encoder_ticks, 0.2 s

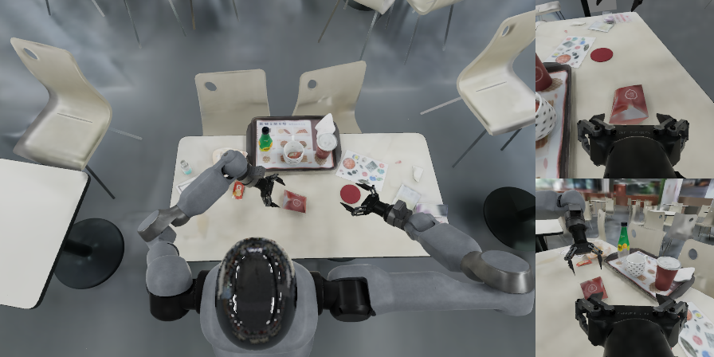R joints -83 -15 -7 104 71 32 -26, 381 -331 176, 57 68 -47, 77 -64 0, 101. L joints 33 -64 19 -88 3 26 72, 396 -80 73, -15 -66 -73, -98 22 1, 100. Camera -18 -14 1363, 36 0 -93, 1 -100 1
1103,1881,1967,3234,2856,2407,1751,101,2425,1320,2268,1052,2082,2345,2863,100

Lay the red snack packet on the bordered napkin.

1103,1881,1967,3234,2856,2407,1751,102,2339,1313,2321,1074,2115,2331,2948,102
